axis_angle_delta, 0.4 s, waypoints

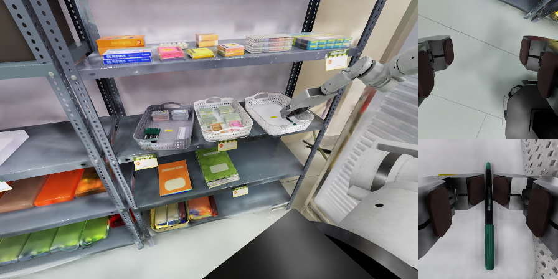R 569 -882 17, 61 -19 -77, -33 -94 -3, 18. L 450 435 -68, 28 -2 -96, 1 -100 3, 102. Base. Head -33 38. Camera 46 -33 545, 67 -42 -61, -54 -84 -1

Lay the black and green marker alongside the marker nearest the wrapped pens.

right position: -0.9 0.3 3.5; rotation: -0.39 0.51 0.77 0.5; gripper: 1.7
left position: 0.0 0.0 0.0
base: 0.0 0.0 0.0
